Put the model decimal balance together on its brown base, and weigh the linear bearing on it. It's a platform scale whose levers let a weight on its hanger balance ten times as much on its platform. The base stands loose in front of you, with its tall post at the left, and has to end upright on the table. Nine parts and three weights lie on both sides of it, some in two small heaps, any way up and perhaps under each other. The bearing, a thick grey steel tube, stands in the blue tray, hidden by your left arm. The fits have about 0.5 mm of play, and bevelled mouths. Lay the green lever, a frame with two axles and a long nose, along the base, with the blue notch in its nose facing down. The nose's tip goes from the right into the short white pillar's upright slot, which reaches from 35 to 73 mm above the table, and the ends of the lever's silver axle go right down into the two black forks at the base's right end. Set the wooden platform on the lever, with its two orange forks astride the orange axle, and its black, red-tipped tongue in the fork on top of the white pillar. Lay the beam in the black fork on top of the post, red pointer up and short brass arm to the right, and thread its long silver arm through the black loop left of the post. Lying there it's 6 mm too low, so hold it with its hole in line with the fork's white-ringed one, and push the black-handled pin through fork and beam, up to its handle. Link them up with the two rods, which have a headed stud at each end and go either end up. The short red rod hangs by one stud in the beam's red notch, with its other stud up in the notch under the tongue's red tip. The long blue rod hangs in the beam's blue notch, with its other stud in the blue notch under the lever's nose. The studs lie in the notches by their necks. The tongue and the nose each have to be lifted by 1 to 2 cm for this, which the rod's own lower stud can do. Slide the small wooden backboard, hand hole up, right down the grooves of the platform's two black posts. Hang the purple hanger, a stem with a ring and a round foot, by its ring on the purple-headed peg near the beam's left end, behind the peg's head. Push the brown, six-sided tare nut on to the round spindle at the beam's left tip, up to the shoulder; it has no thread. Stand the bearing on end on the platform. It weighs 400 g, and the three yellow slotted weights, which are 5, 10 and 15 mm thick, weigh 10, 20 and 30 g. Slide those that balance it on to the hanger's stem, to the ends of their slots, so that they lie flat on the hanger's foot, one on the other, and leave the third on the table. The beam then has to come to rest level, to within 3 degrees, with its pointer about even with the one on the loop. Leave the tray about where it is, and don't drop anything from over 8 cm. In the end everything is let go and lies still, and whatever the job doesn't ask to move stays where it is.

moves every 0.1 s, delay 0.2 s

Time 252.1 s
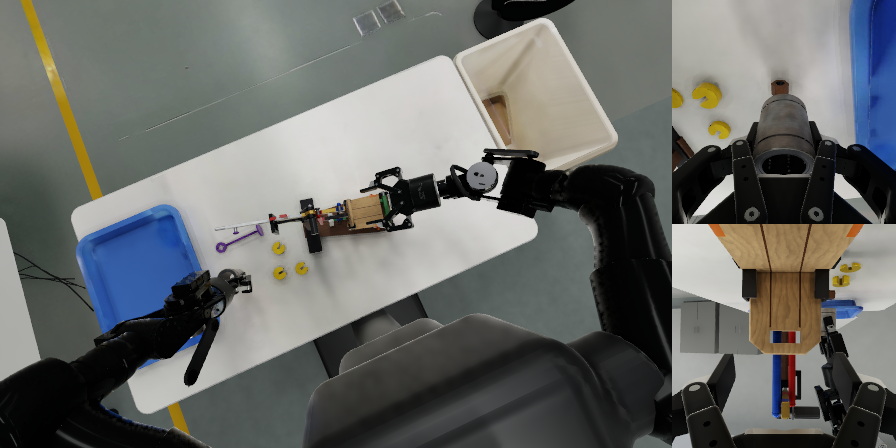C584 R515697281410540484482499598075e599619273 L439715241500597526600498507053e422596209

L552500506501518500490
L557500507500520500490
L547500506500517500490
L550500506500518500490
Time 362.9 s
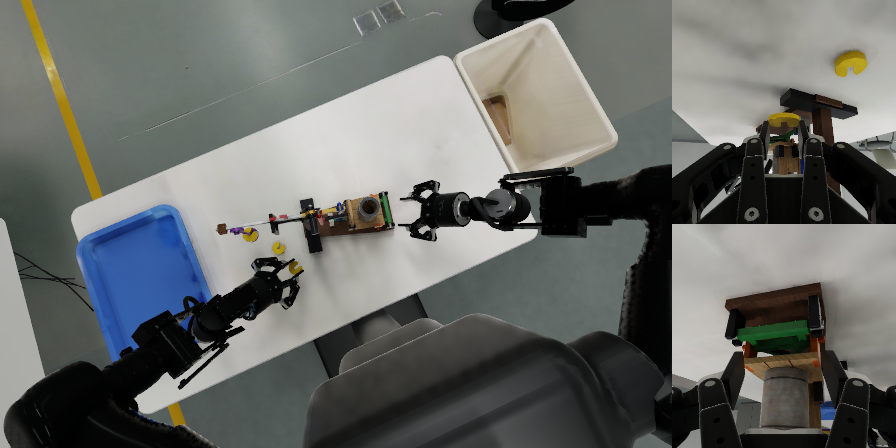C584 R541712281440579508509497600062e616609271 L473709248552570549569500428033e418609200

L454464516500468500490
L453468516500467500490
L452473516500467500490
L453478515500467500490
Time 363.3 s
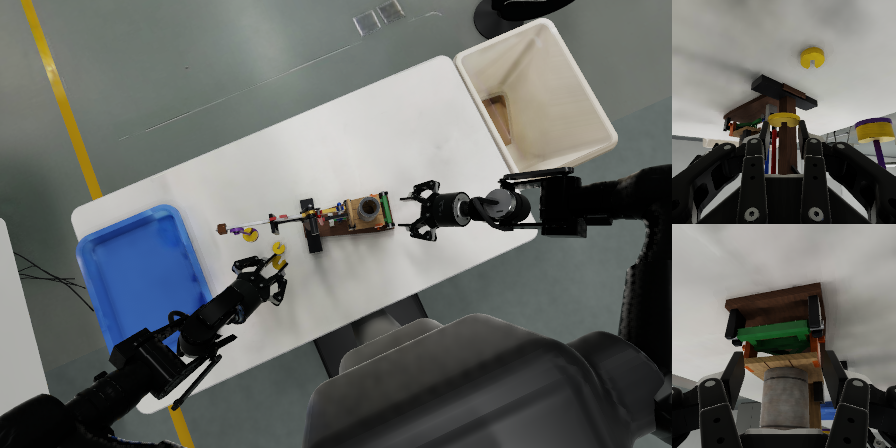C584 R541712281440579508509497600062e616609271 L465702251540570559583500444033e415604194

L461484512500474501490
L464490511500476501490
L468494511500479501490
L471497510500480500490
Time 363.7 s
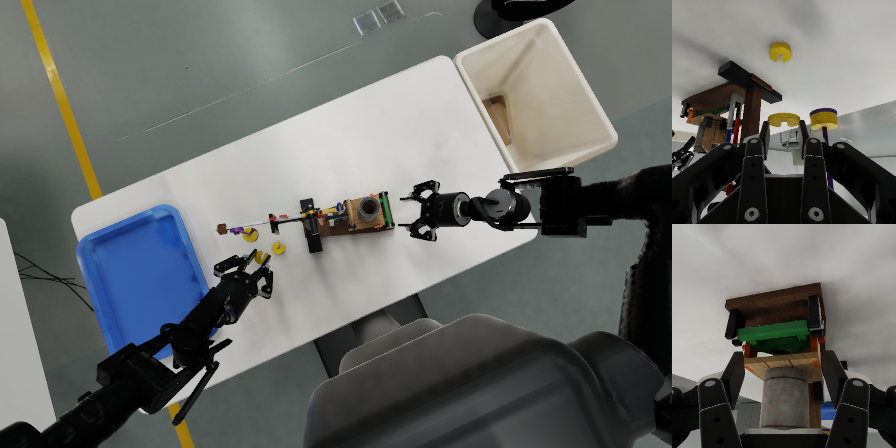C584 R541712281440579508509497600062e616609271 L455698254525570567593500464033e414601190

L475499509500483500490
L481500509500487500490
L487500510500490500490
L491500511500493500490
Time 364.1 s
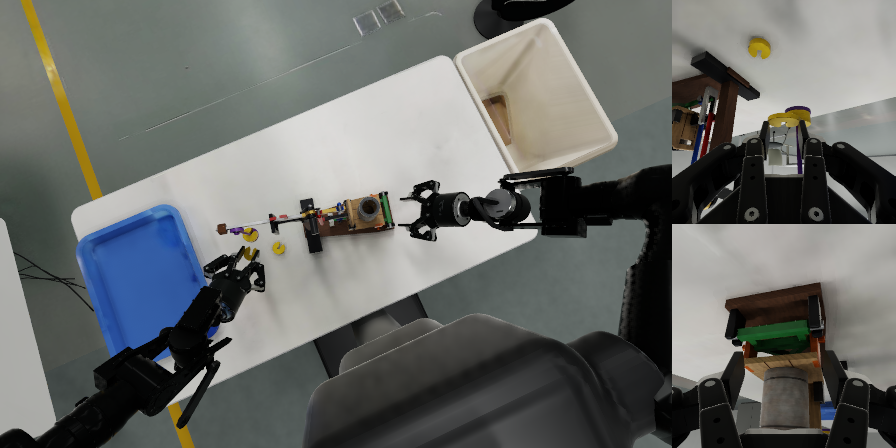C584 R541712281440579508509497600062e616609271 L449697257515570570598500479033e414601189

L495500511500496500490
L497500511
L498501511
L498501510
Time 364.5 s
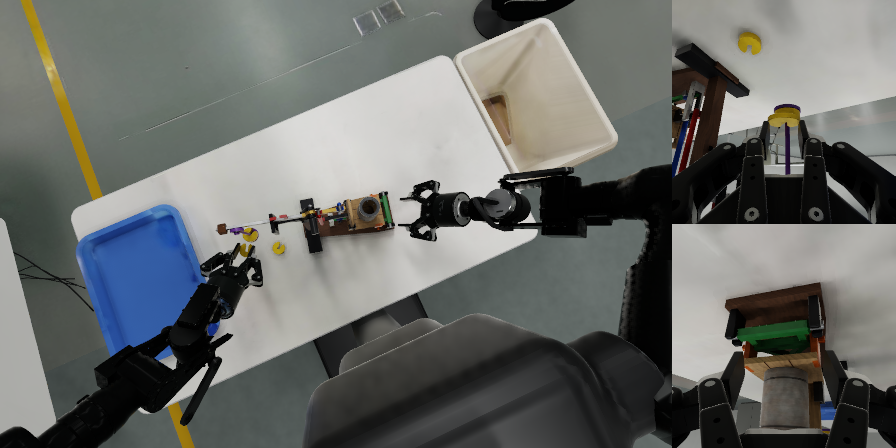C584 R541712281440579508509497600062e616609271 L448697259513570570598500483033e414601189

L499500508
L499499506
L499499504
L499499503
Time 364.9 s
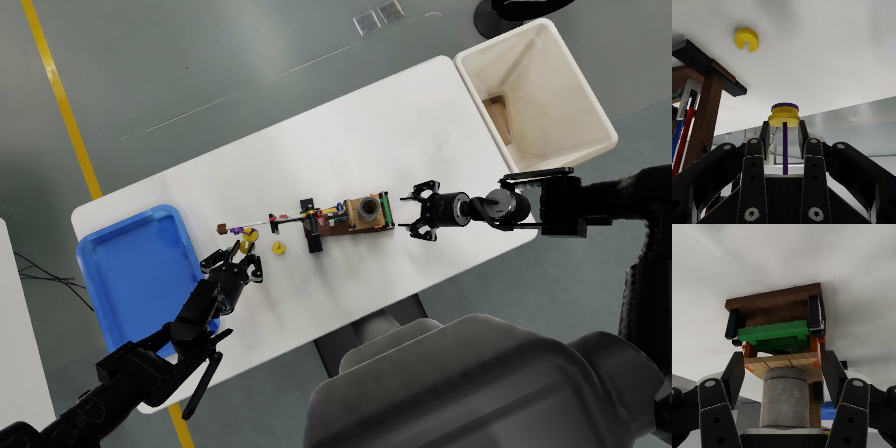C584 R541712281440579508509497600062e616609271 L448698261512570570599500483033e414602190

L499499503
L499499502
hold
hold
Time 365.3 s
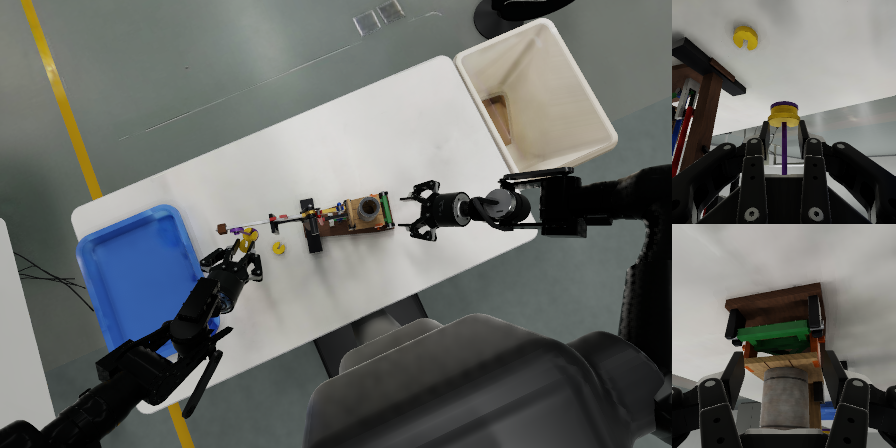C584 R541712281440579508509497600062e616609271 L448697261512570570599500483033e414602191

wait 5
L501501502
L502500504
L503500508
L503500511
L503501513
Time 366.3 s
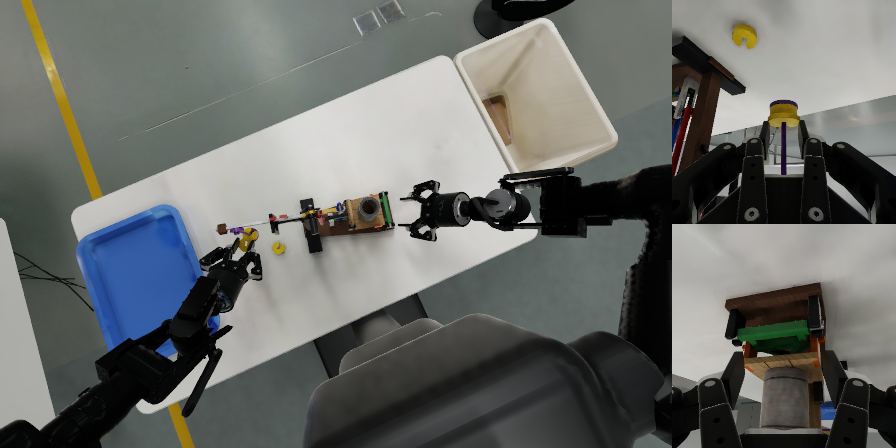C584 R541712281440579508509497600062e616609271 L448697262512570570599500483033e415602191

L503501514
L503501515
L503500515
L502500512
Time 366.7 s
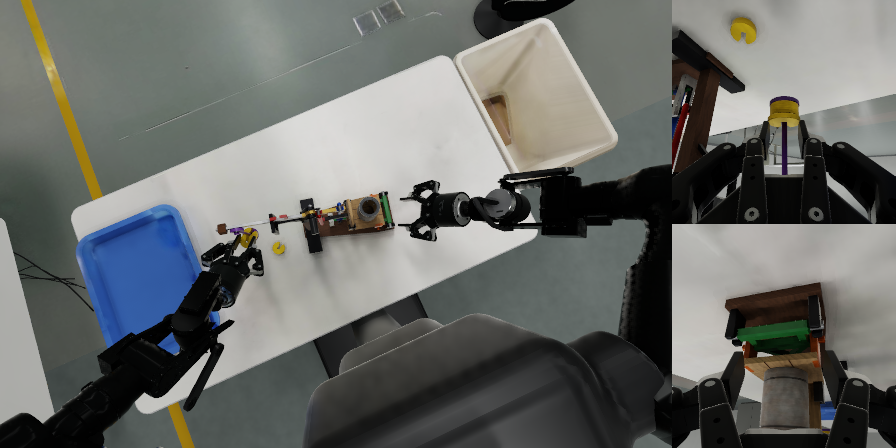C584 R541712281440579508509497600062e616609271 L448697265512570570599500483033e415602193

L502500512
L502501511
L502501509
L502503507
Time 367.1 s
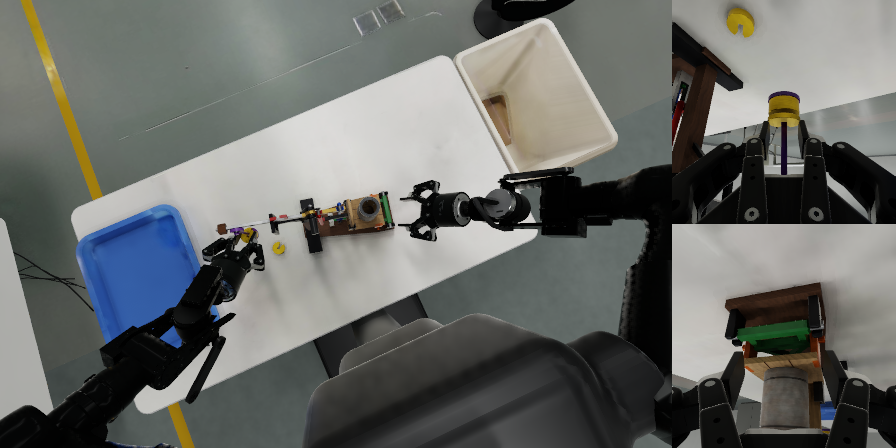C584 R541712281440579508509497600062e616609271 L449697268512570570599500483033e416603195

L501505504
L501506502
L501508501
L501507500
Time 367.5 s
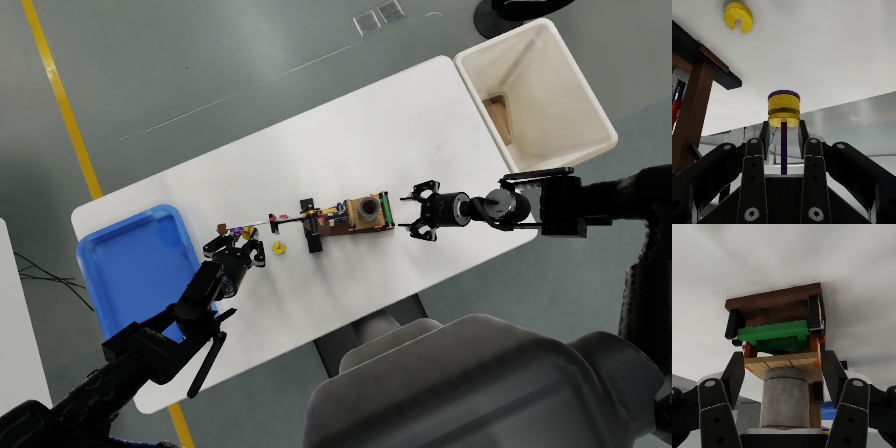C584 R541712281440579508509497600062e616609271 L449698269512570570599500483033e416603196

L501505500
L501503500
L501502500
L501502500
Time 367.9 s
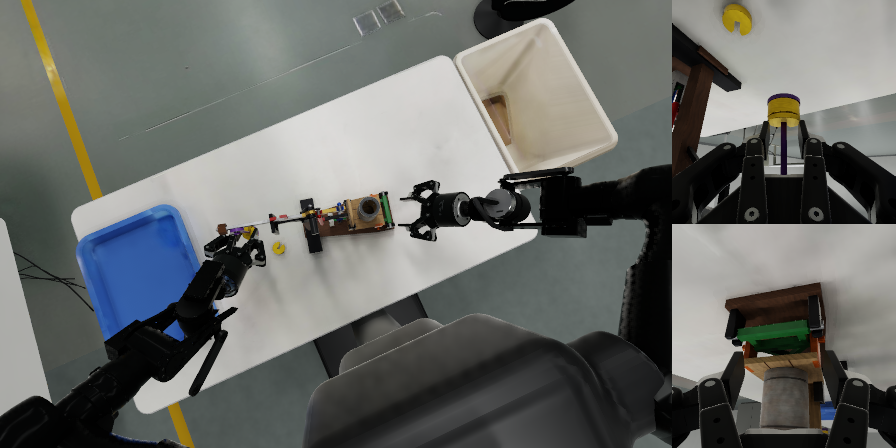C584 R541712281440579508509497600062e616609271 L449699269512570570599500483033e416604197

hold
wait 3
L500500499500499500514
L500500500500499500514
L500500500500499500512
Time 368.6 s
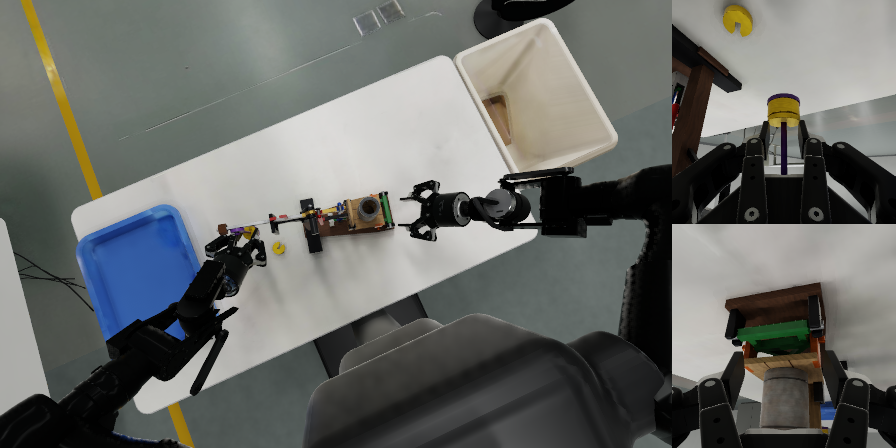C584 R541712281440579508509497600062e616609271 L449700269512570570599500483038e416605197

hold
hold
hold
hold
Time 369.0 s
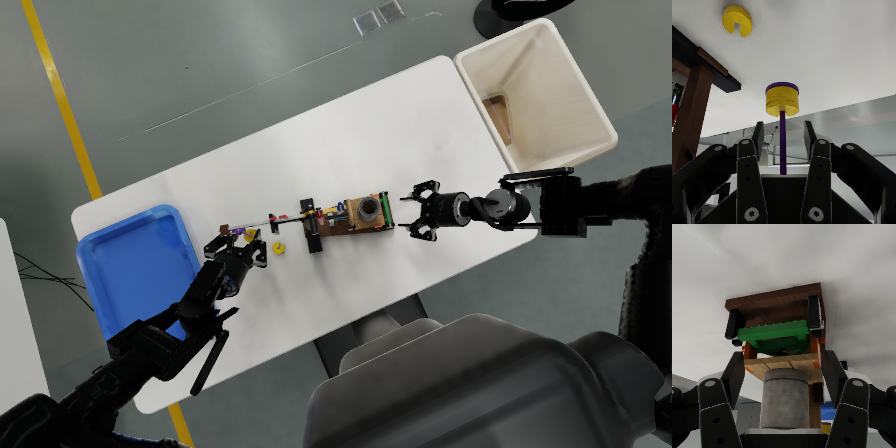C584 R541712281440579508509497600062e616609271 L449700269511570570599500484045e416605197

L499495495
L498490491
L496482482
L493475476
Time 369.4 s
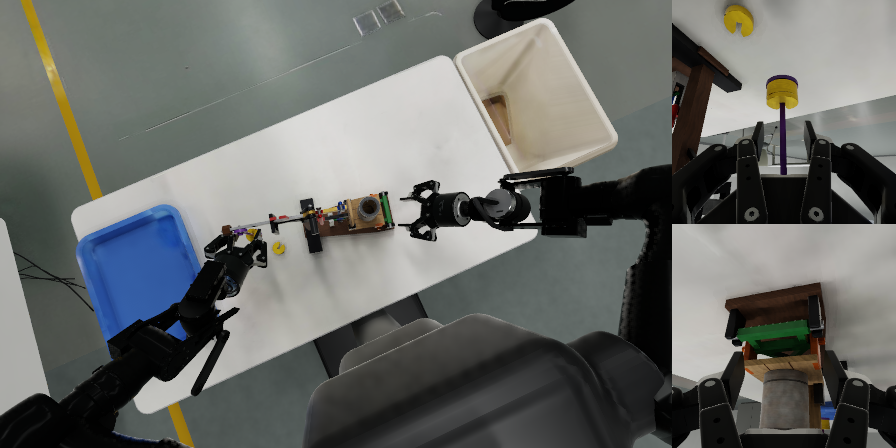C584 R541712281440579508509497600062e616609271 L450699268512570570599500484045e416604196

L492477473
L491482473
L492487475
L492491478
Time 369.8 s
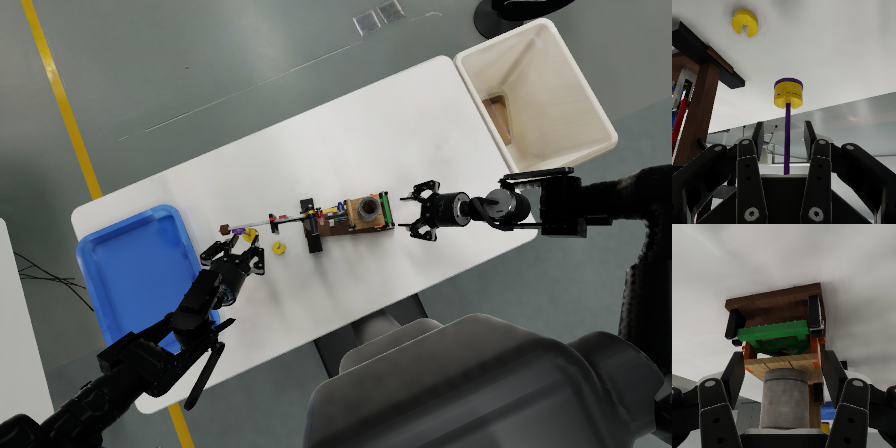C584 R541712281440579508509497600062e616609271 L448694263512570570599499484045e414600191

L494493482
L494495485
L495496487
L495497488
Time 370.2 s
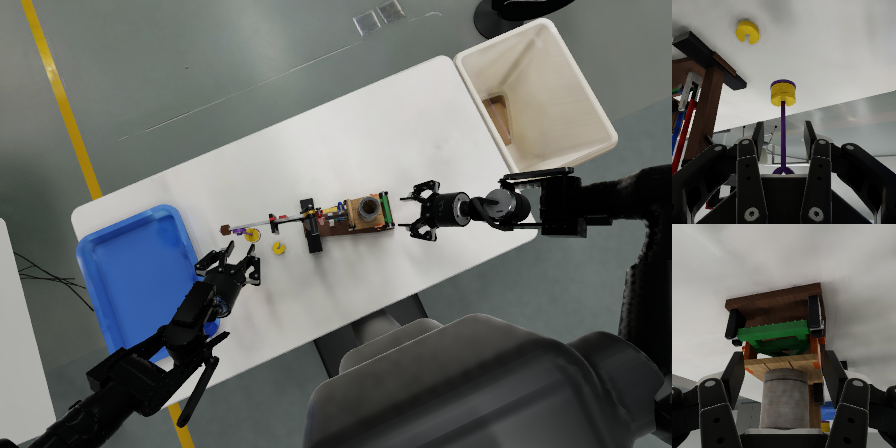C584 R541712281440579508509497600062e616609271 L447693258511570570599500484045e414598187

L496497489
L496498490
L497498493
L497499495
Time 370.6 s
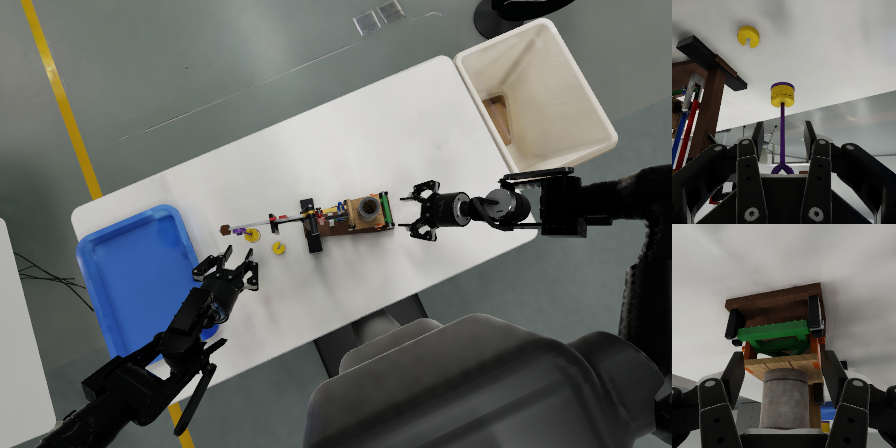C584 R541712281440579508509497600062e616609271 L446692256511570570599500484045e413597185

L498500496
L498500497
L498500498
L499500498
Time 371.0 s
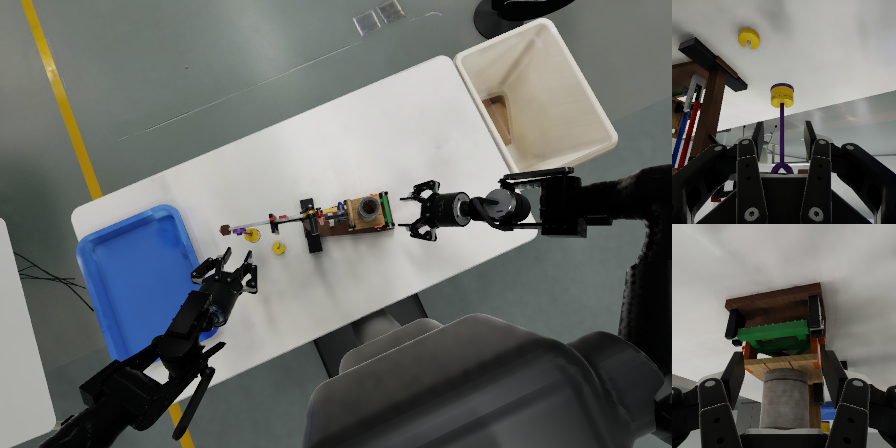C584 R541712281440579508509497600062e616609271 L446692255511570570599500484045e413597184

hold
hold
hold
hold
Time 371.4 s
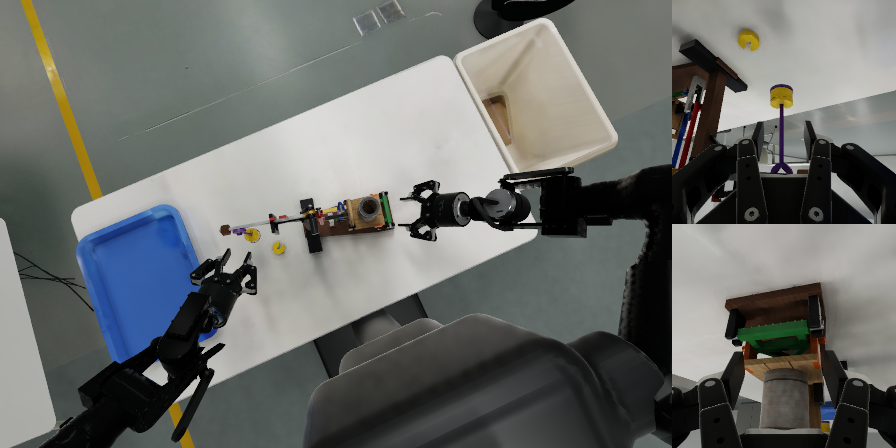C584 R541712281440579508509497600062e616609271 L446692255511570570599500484045e413596183

hold
hold
hold
hold
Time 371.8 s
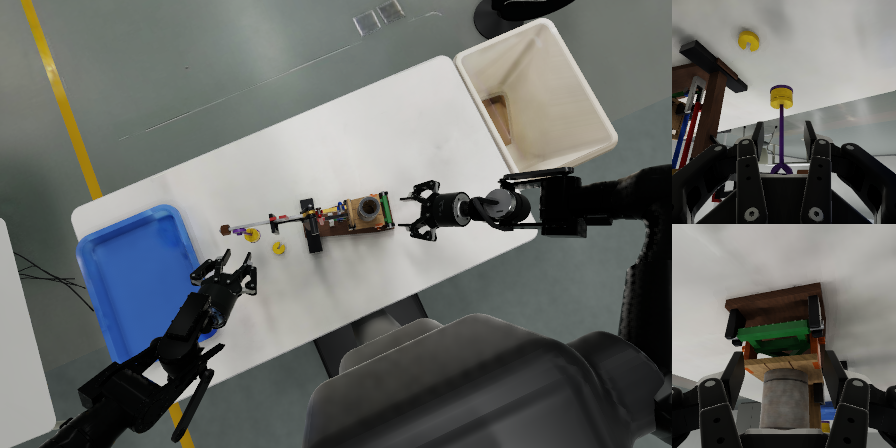C584 R541712281440579508509497600062e616609271 L446692255511570570599500484045e413596183

hold
hold
hold
hold
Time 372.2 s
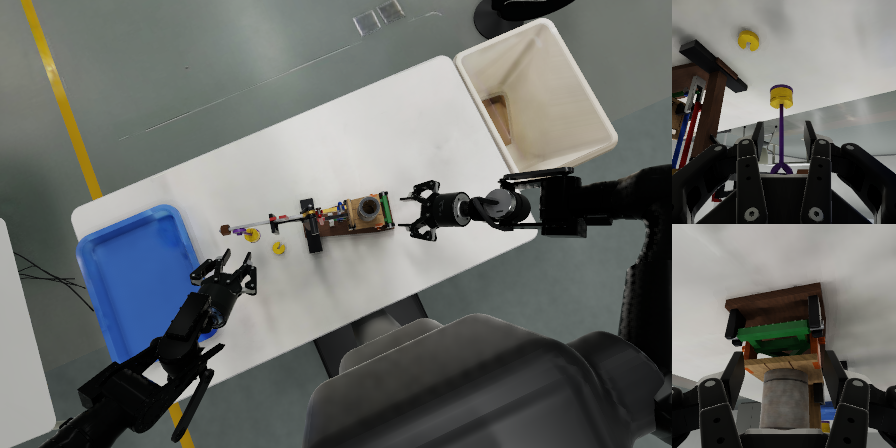C584 R541712281440579508509497600062e616609271 L446692255511570570599500484045e413596183

hold
hold
hold
hold
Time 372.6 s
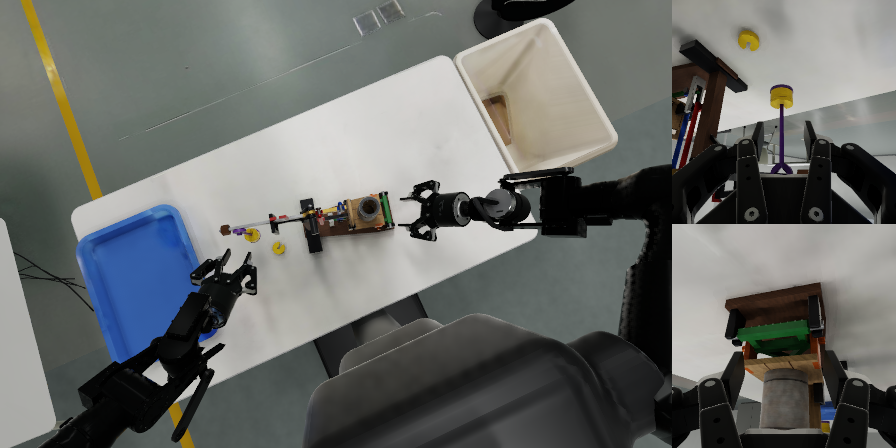C584 R541712281440579508509497600062e616609271 L446692255511570570599500484045e413596183

done
